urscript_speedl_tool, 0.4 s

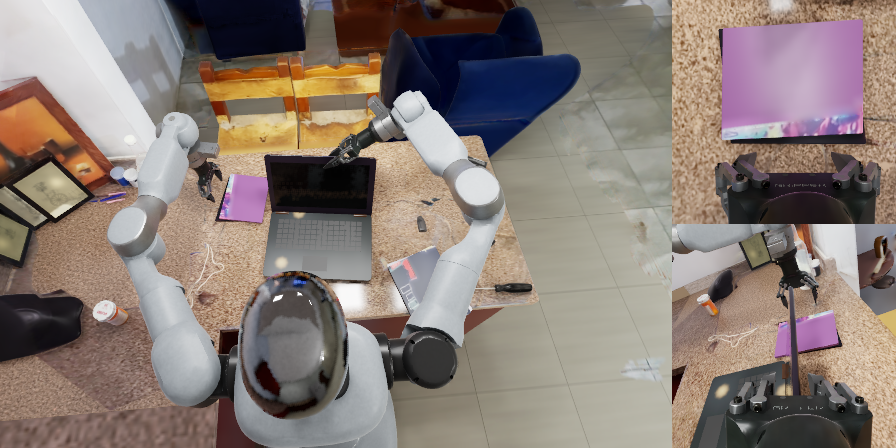R -38 918 700, -80 57 -17, 4 34 94, 39. L -427 1093 711, 9 100 -1, -12 0 -99, 90. Camera 1133, -1 88 47, 100 1 0

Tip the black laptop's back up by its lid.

speedl(in_tool([-0.001, 0.001, 0.001, 0.00, 0.01, 0.00]), a=5) # right
rq_move(255) # right
speedl(in_tool([0.000, 0.000, 0.000, 0.00, 0.00, 0.00]), a=5) # left
rq_move(30) # left
